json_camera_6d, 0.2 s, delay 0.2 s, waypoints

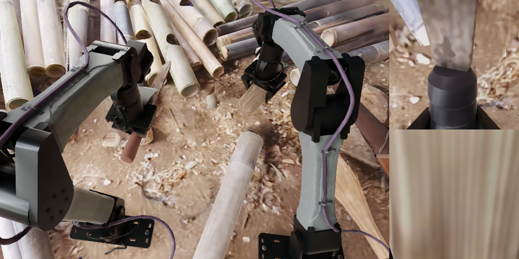R 197 -108 788, 0 58 82, 75 54 -38, 58. L -144 7 657, -1 53 85, 97 21 -12, 29. Camera 705, 1 -53 -85
{"right": {"position": [0.197, -0.108, 0.788], "rotation": [0.665, -0.609, 0.432, 0.746, 0.543, -0.385], "gripper": 0.058}, "left": {"position": [-0.144, 0.007, 0.657], "rotation": [0.242, -0.820, 0.519, 0.970, 0.209, -0.122], "gripper": 0.029}}

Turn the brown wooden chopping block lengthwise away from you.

{"right": {"position": [0.237, -0.087, 0.822], "rotation": [0.109, -0.830, 0.547, 0.994, 0.093, -0.057], "gripper": 0.017}, "left": {"position": [-0.144, 0.008, 0.657], "rotation": [0.240, -0.821, 0.518, 0.971, 0.207, -0.121], "gripper": 0.000}}
